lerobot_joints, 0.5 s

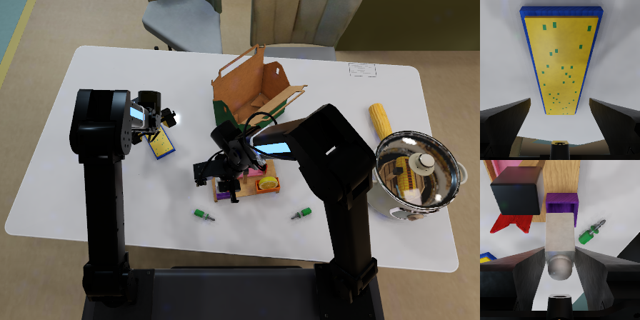R joints 40 122 66 -21 -13 -58, 277 39 120, -4 35 -94, -99 -12 0, 30. L joints -2 146 84 1 -12 -28, 506 279 48, 43 24 -87, -49 87 0, 80. Camera -3 -4 912, 40 -2 -92, -4 -100 0
{"right_j1.pos": 39.8, "right_j2.pos": 122.5, "right_j3.pos": 65.7, "right_j4.pos": -20.9, "right_j5.pos": -12.6, "right_j6.pos": -58.3, "right_grip.pos": 36, "left_j1.pos": -2.0, "left_j2.pos": 146.3, "left_j3.pos": 83.6, "left_j4.pos": 0.6, "left_j5.pos": -12.2, "left_j6.pos": -28.4, "left_grip.pos": 95}

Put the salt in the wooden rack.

{"right_j1.pos": 39.6, "right_j2.pos": 125.4, "right_j3.pos": 65.0, "right_j4.pos": -17.9, "right_j5.pos": -12.6, "right_j6.pos": -58.6, "right_grip.pos": 0, "left_j1.pos": -2.0, "left_j2.pos": 146.3, "left_j3.pos": 83.7, "left_j4.pos": 0.6, "left_j5.pos": -12.1, "left_j6.pos": -28.4, "left_grip.pos": 96}
